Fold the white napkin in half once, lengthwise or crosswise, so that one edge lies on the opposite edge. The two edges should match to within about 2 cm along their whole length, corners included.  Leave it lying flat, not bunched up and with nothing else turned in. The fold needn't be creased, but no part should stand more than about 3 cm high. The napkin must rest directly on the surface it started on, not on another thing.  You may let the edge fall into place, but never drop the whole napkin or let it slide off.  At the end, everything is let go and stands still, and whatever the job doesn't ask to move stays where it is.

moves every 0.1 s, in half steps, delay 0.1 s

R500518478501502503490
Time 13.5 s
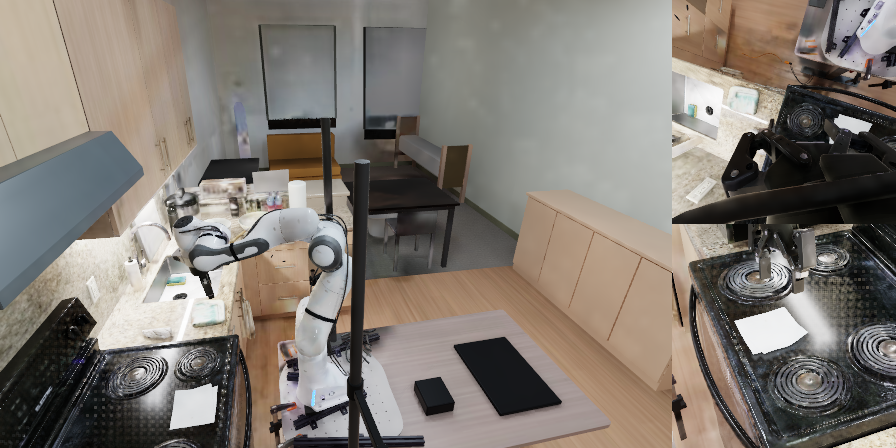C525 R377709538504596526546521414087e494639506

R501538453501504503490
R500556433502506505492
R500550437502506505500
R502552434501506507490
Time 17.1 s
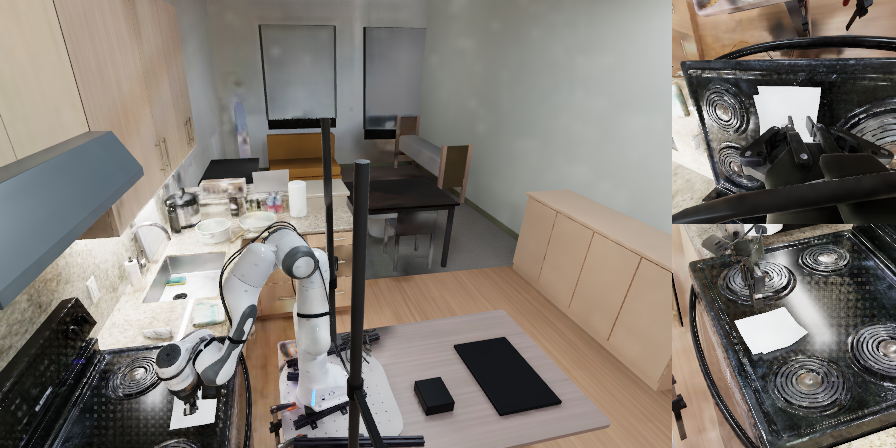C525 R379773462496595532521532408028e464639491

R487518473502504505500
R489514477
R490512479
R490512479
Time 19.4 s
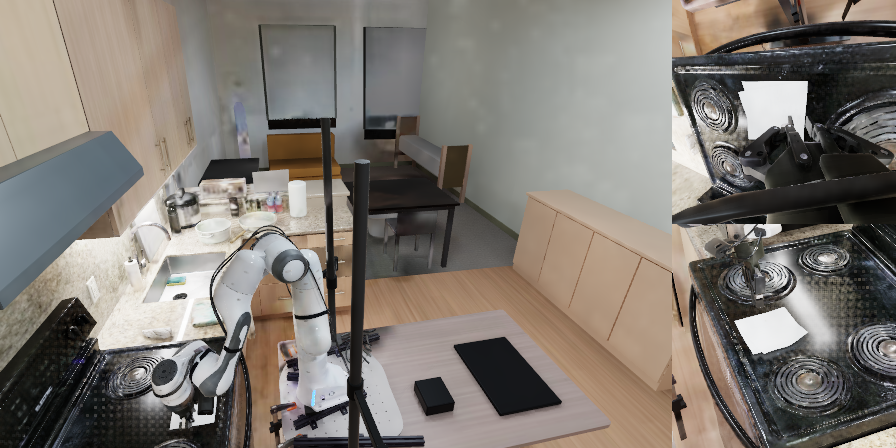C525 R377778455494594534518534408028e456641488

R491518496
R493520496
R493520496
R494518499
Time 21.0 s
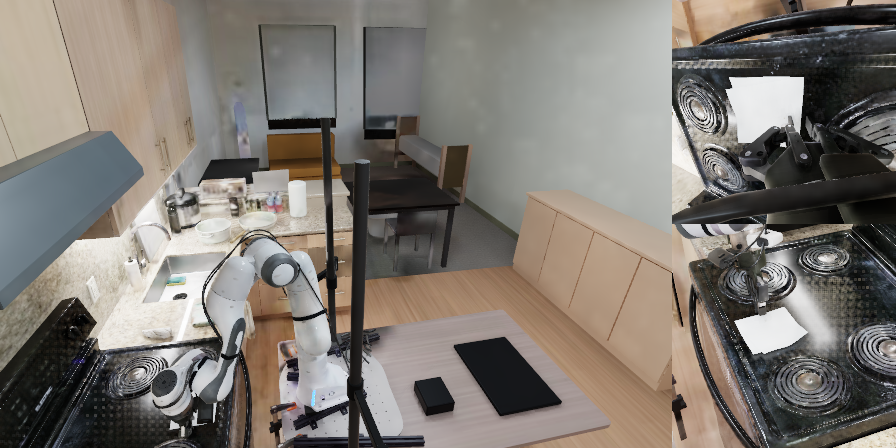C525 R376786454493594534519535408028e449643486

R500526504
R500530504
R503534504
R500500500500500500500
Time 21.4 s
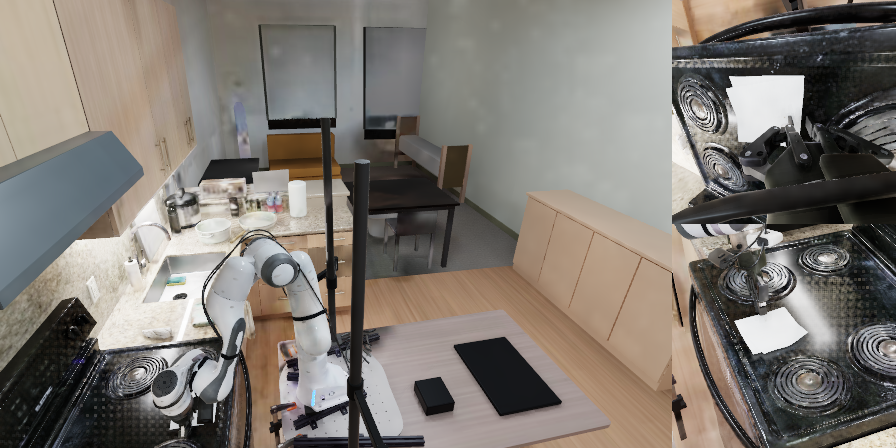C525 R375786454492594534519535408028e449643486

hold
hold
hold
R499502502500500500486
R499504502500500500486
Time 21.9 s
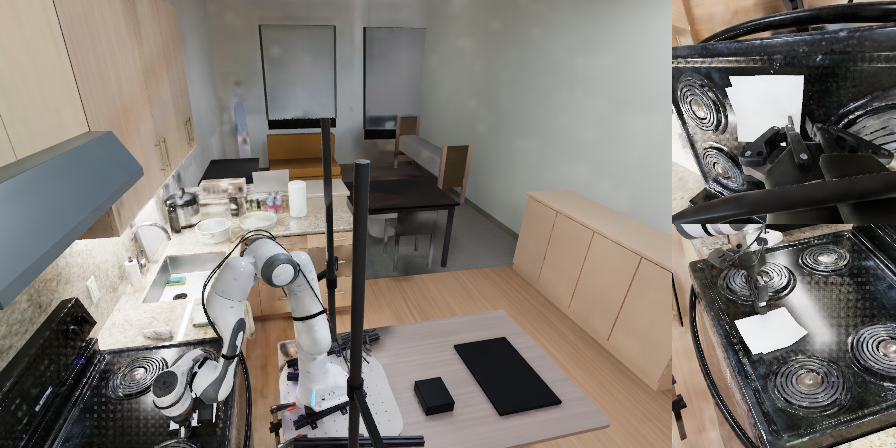C525 R375786453492594534519535408026e449644486

R499506502500500500474
R499508502500500500485
R500508500500500500486
R498506499500500500491
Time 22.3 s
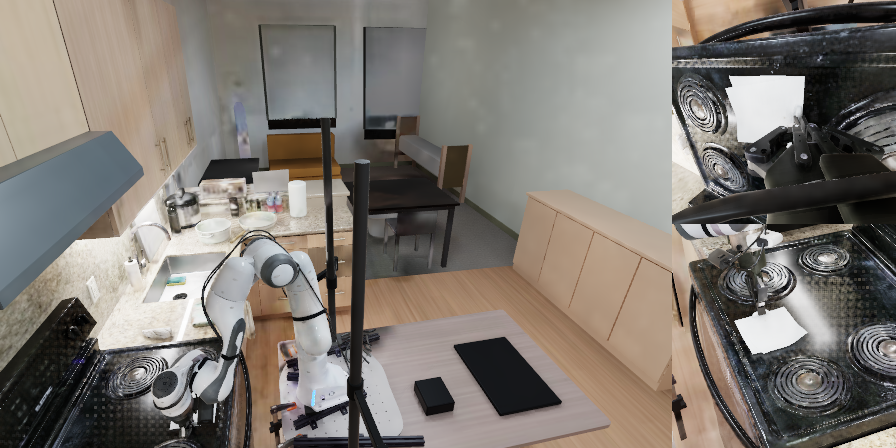C525 R376786454493593535519536408008e449644486

R498504499499500502491
R498504499499500502491
hold
hold
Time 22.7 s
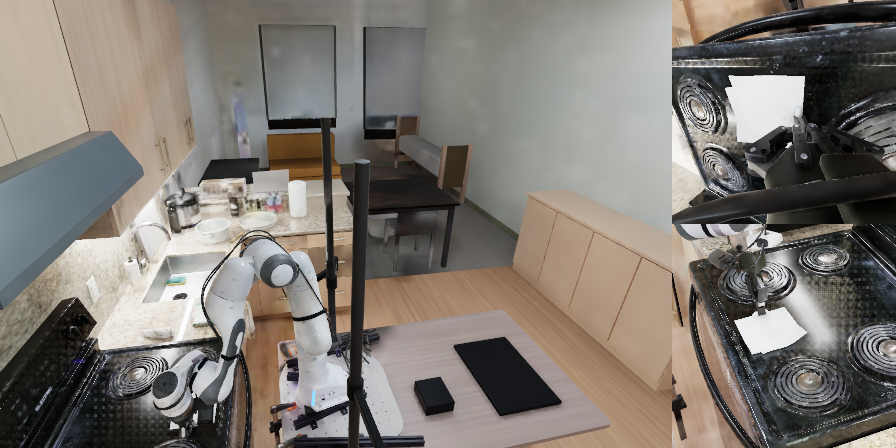C525 R376787454492593535519536408008e448644485

hold
hold
hold
hold
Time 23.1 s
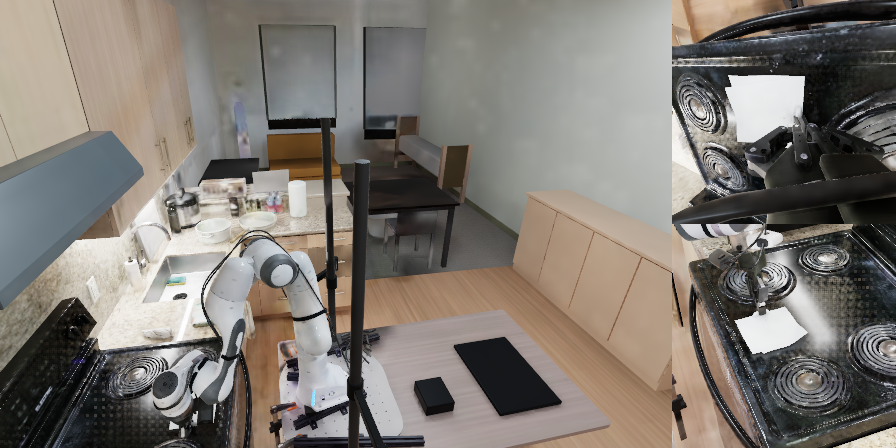C525 R375787454492593535519536408008e449644486

hold
R502482501487500494491
R502462501477500488491
R504440502467498486491
R504420509464496486491
R508410515461496489491
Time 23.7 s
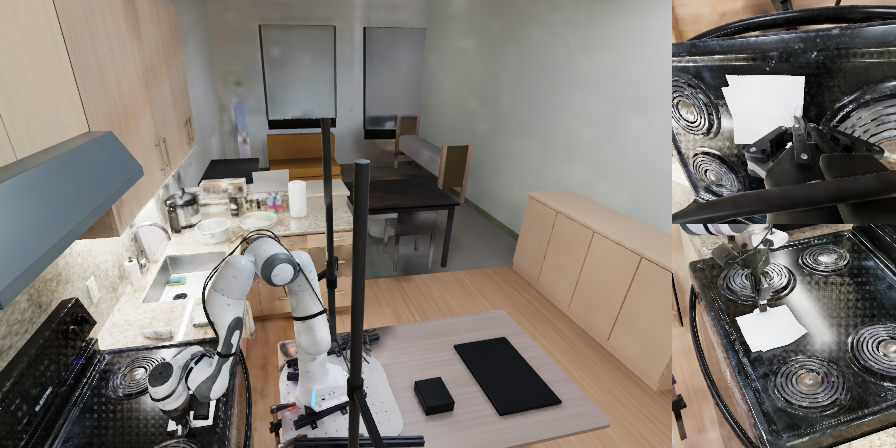C525 R374784452497597524519524405008e450643487

R514406516459496488491
R516410522454494488491
R517416524450494488491
R517428533449494486491
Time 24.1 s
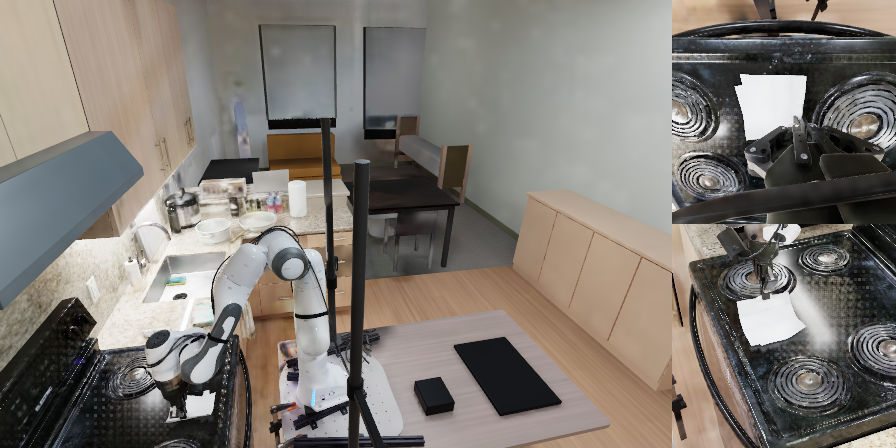C525 R372773453503600503519502402008e459640491

R517436538449494486491
R514452543447494485491
R511462544445494486491
R505476547445492486491
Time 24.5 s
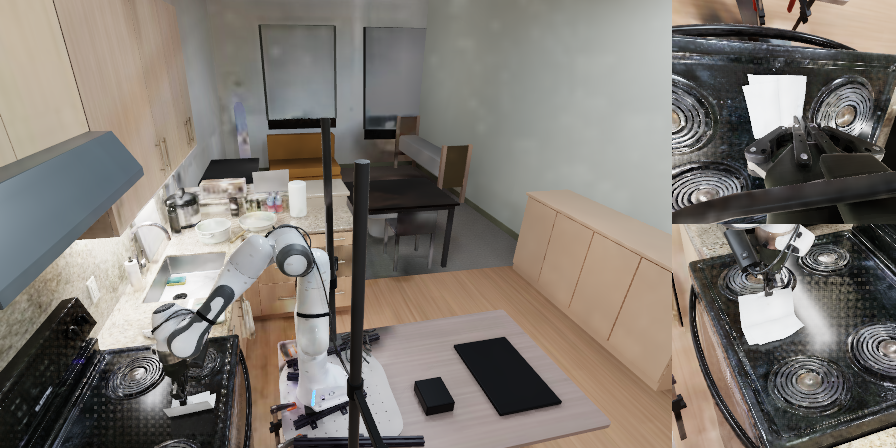C525 R372767460510597478517477404008e463638496

R499484547444492487491
R489498544445494488491
R481508538447494489491
R477520533454494490491
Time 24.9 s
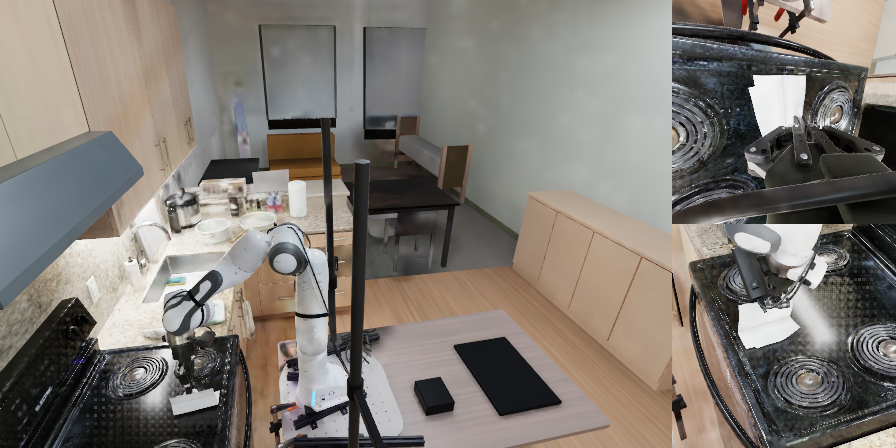C525 R372767470517588456515453413008e459639499

R474528529457494492491
R472532524462494495491
R471534521466494496491
R474518507473496500492
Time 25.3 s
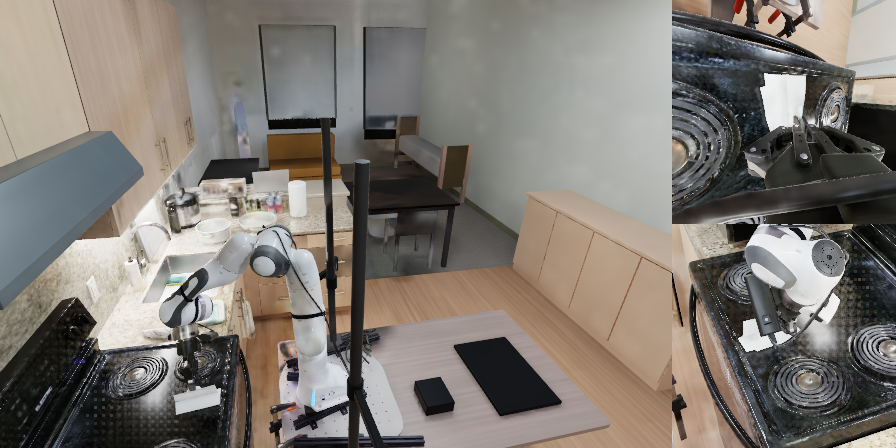C525 R371773478522579443512439421008e448643501

R475512505477496502491
R477504502479496503491
R478500504480496504491
R479500501484498505491
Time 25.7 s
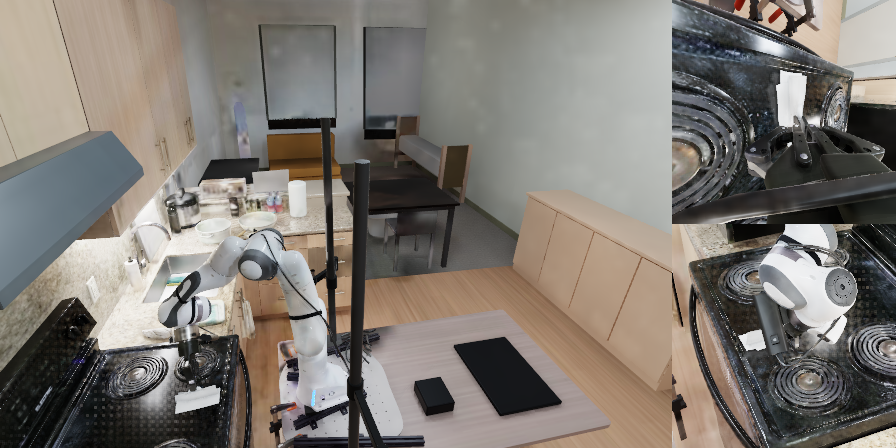C525 R369778482524575438511434425008e439646503

R482504500485498504491
R484502496487498504491
R482496495487498504491
R481492497486498506491
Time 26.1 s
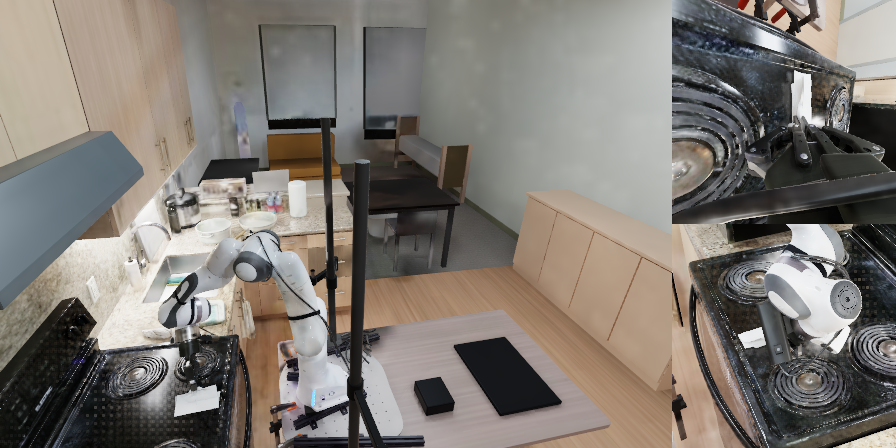C525 R369782485525574437511434426008e436648504

R480488499486498506491
R482488500486500506491
R484486496486500506491
R485482490486500506491
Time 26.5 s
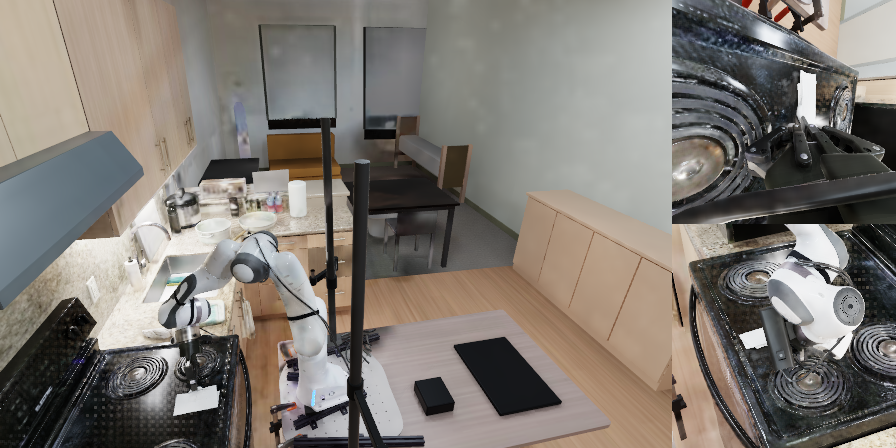C525 R368784487525574437511433426008e434650505

R487480487486498506491
R486476484487498504491
R487476482487498504491
R488476483487498504491
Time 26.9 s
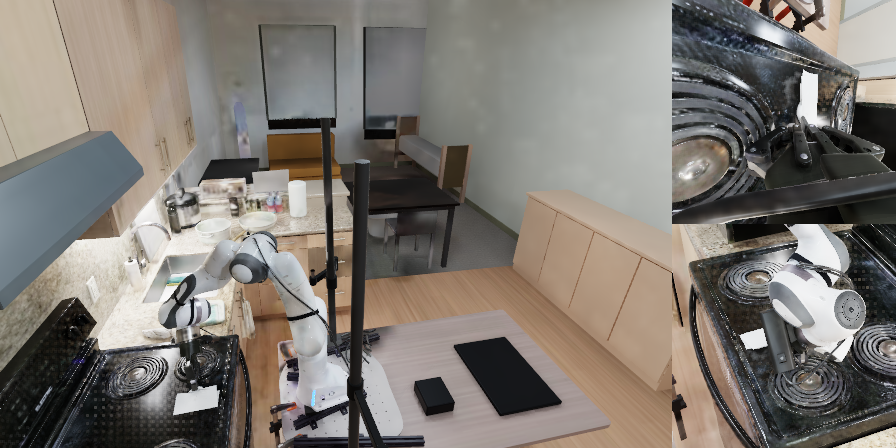C525 R367784487525573437511433427008e433650505

R490480488488500505491
R493488492492500503491
R498494495
R500498496
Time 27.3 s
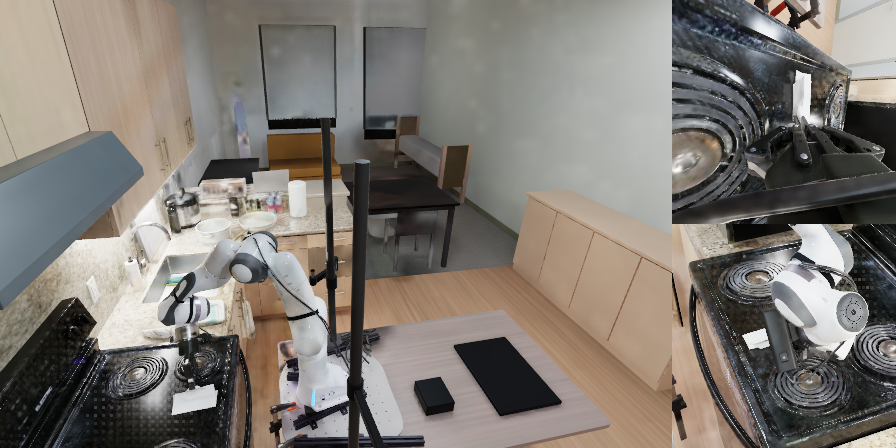C525 R366782486524570433513429430008e433650505

R500500496
hold
hold
hold
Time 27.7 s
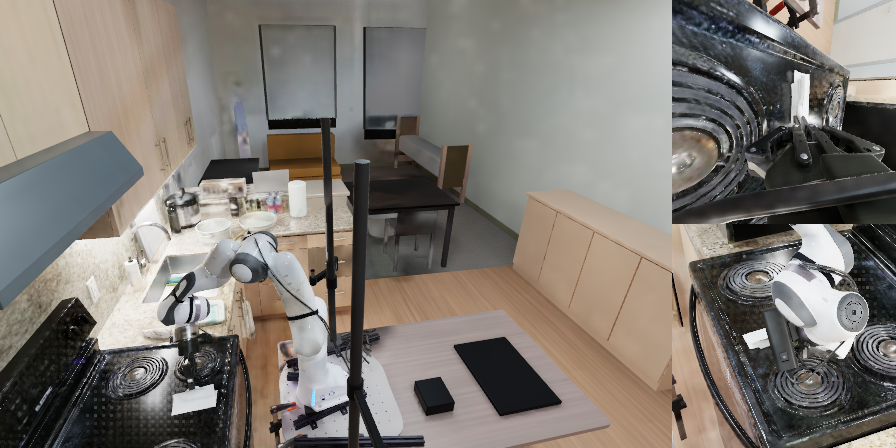C525 R366781486524570432513429431008e433650506

hold
hold
R499500502502500501514
R500500500502500501513
R500500500502500501513
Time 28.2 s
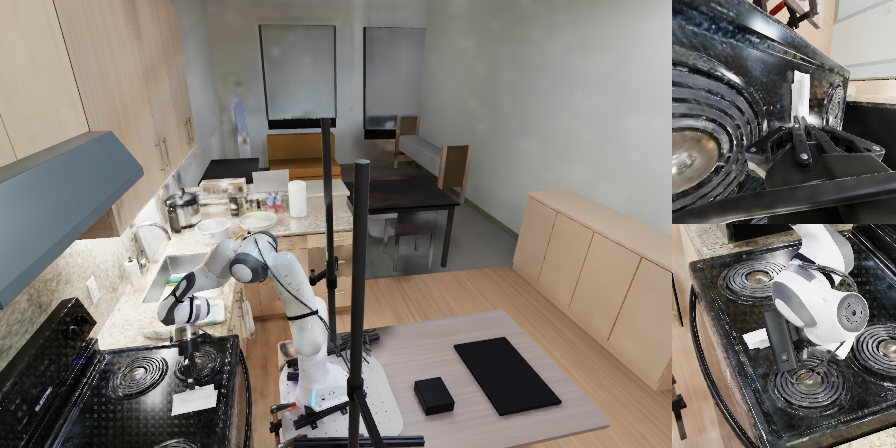C525 R366781486524570432513429431012e433650506

R500500500502500501505
hold
hold
hold
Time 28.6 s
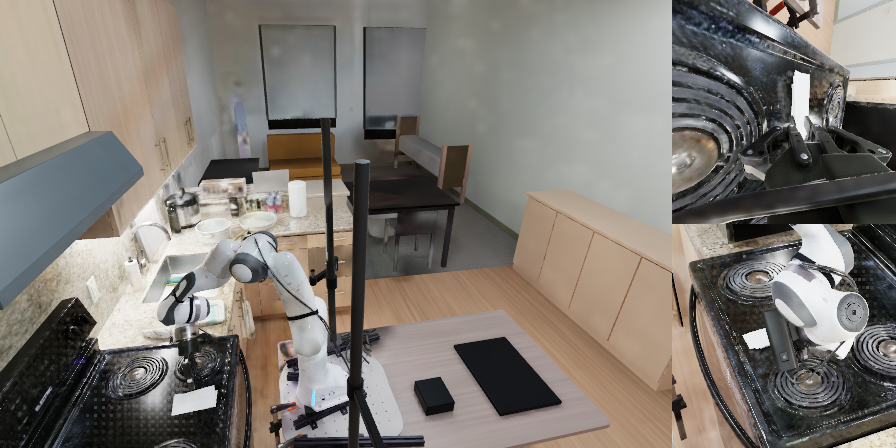C525 R366781486524570432513429431022e433650506

hold
hold
hold
hold
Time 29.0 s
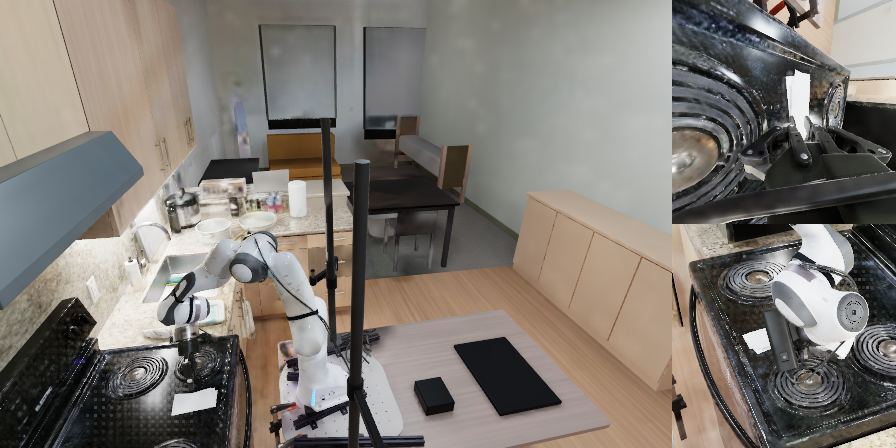C525 R366782486524570433513429431022e433650506

R494486526
R487472552
R488472555
R493448559509500500500
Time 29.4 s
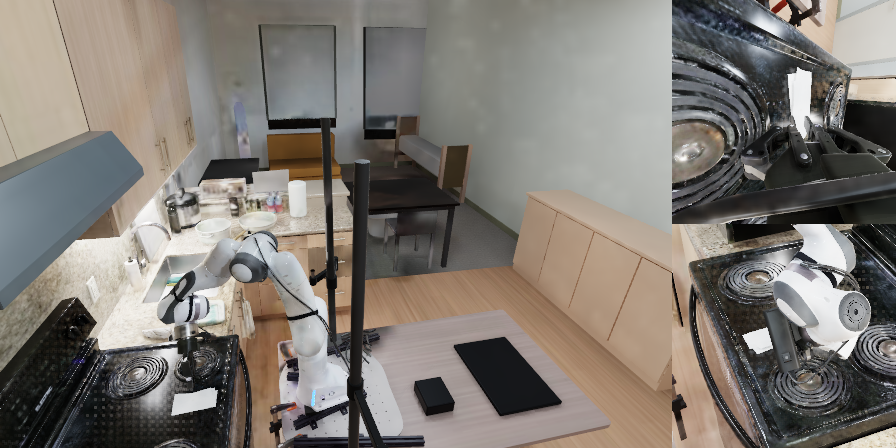C525 R364781488522571433513430430022e433650506

R497428555515498501500
R503402538523498503521
R509384522528498503521
R516376504532500503540
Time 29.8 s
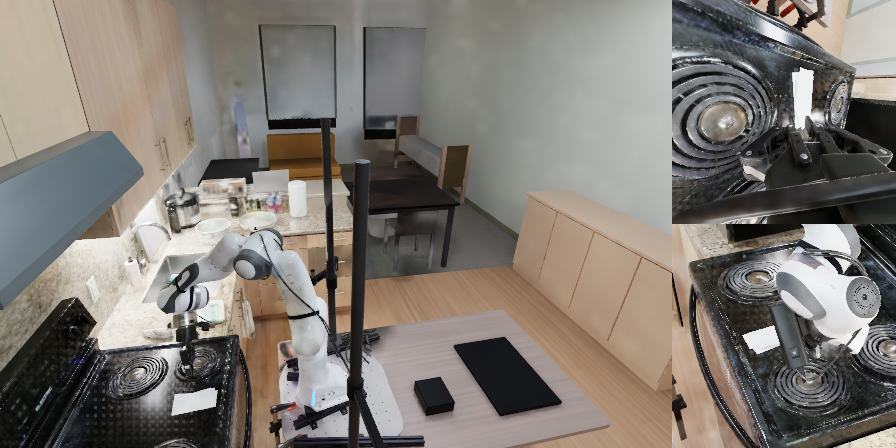C525 R361772496520577439516436425029e439647507

R524380488536500505531
R533388474538500505540
R538398465538502508534
R535434475529502505525
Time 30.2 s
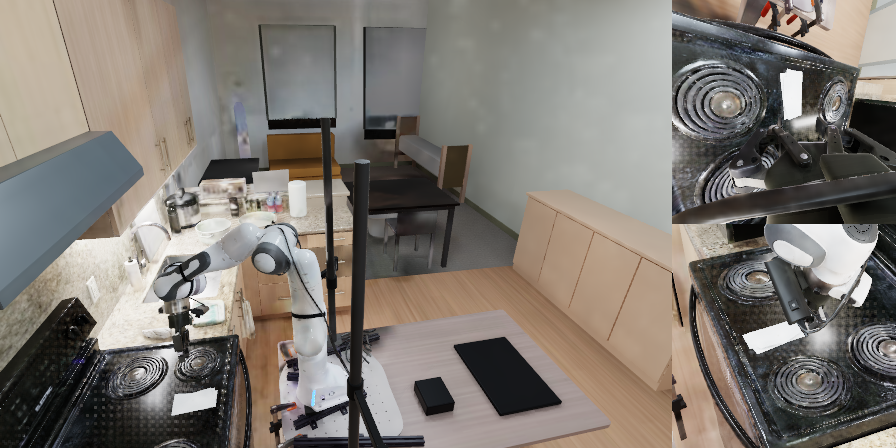C525 R360754494517587453519450415067e453641504

R533468488517504502515
R528496503509504500506
R521512513505502498500
R516514513506502496500
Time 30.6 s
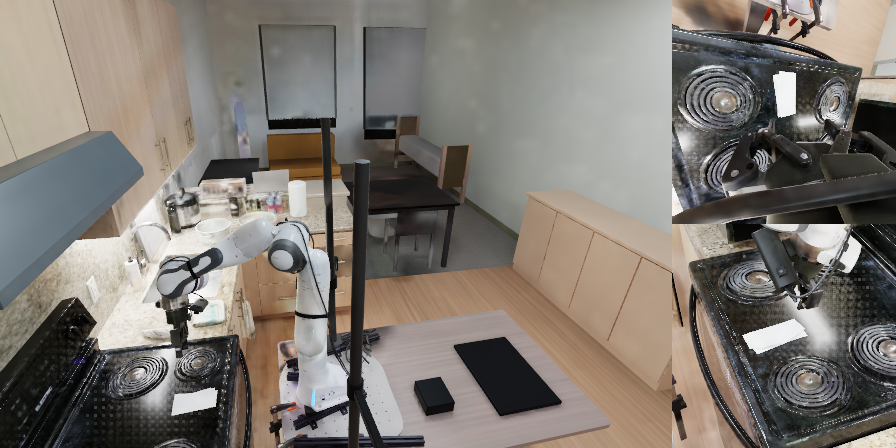C525 R362746490514590460520458412087e463638502

R514512512504502496500
R511506510
R506502505
R503498504
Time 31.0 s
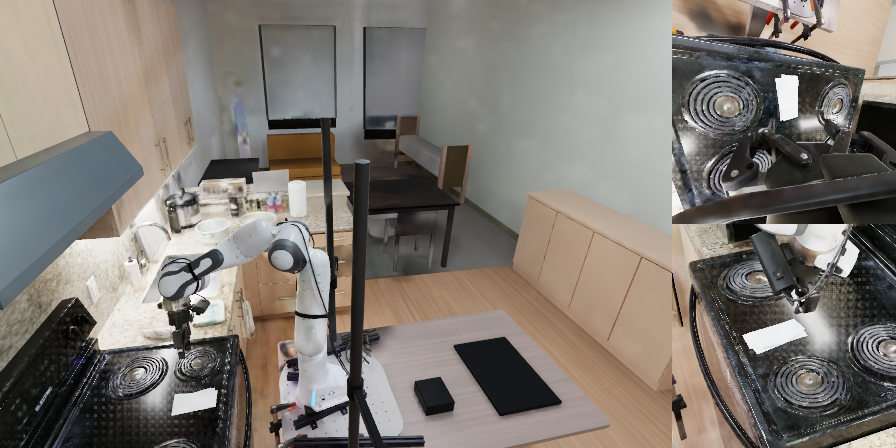C525 R364748492515591461519459411087e463638502

hold
hold
hold
hold
